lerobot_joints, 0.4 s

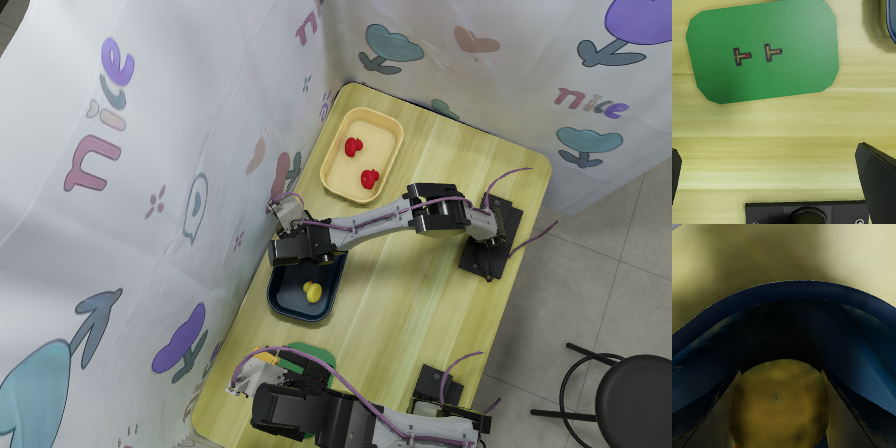R joints 32 124 92 -42 28 58, 413 -36 24, 44 -27 -86, -51 -86 1, 39. L joints 11 86 111 -86 5 10, 282 274 313, 49 1 -87, -1 -100 -1, 87. Camera 234 183 1348, 9 -22 -97, -93 -38 0
{"right_j1.pos": 31.7, "right_j2.pos": 124.0, "right_j3.pos": 91.8, "right_j4.pos": -42.4, "right_j5.pos": 27.5, "right_j6.pos": 58.3, "right_grip.pos": 45, "left_j1.pos": 10.7, "left_j2.pos": 85.7, "left_j3.pos": 111.2, "left_j4.pos": -86.1, "left_j5.pos": 4.8, "left_j6.pos": 9.8, "left_grip.pos": 100}

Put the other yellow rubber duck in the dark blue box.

{"right_j1.pos": 31.9, "right_j2.pos": 124.2, "right_j3.pos": 91.7, "right_j4.pos": -42.6, "right_j5.pos": 27.6, "right_j6.pos": 58.2, "right_grip.pos": 33, "left_j1.pos": 10.7, "left_j2.pos": 85.7, "left_j3.pos": 111.2, "left_j4.pos": -86.1, "left_j5.pos": 4.8, "left_j6.pos": 9.8, "left_grip.pos": 100}
